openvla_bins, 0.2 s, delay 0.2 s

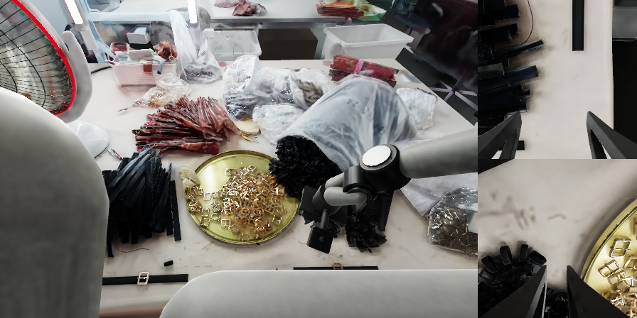R 181 159 595, -12 64 76, -93 -33 14, 18. L -391 189 491, 33 64 69, 3 72 -69, 58. Base. Camera 590, 1 -69 -72

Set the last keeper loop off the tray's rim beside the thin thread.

125 119 134 134 124 126 54 128 128 128 128 128 128 169 128 128 128
